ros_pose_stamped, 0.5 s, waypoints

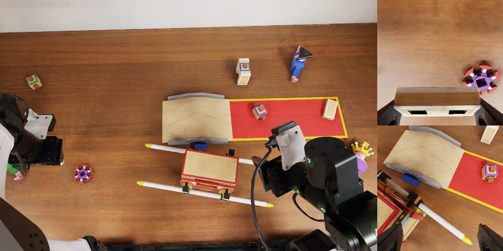R 215 -153 219, 62 30 -73, 41 -91 -2, 65. L 255 394 98, 1 6 -100, 2 -100 -6, 63. Camera 66 30 793, 36 -1 -93, -3 -100 0
right_pose: {position: {x: 0.2155, y: -0.1532, z: 0.2188}, orientation: {x: -0.909, y: -0.191, z: -0.359, w: 0.087}}
right_gripper: {position: 0.0651}
left_pose: {position: {x: 0.2550, y: 0.3940, z: 0.0978}, orientation: {x: -0.999, y: -0.012, z: -0.005, w: 0.032}}
left_gripper: {position: 0.0626}

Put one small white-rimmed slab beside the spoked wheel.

right_pose: {position: {x: 0.2156, y: -0.1557, z: 0.2032}, orientation: {x: -0.919, y: -0.183, z: -0.342, w: 0.072}}
right_gripper: {position: 0.0655}
left_pose: {position: {x: 0.1543, y: 0.4316, z: 0.0806}, orientation: {x: -0.965, y: -0.012, z: 0.262, w: 0.009}}
left_gripper: {position: 0.0222}
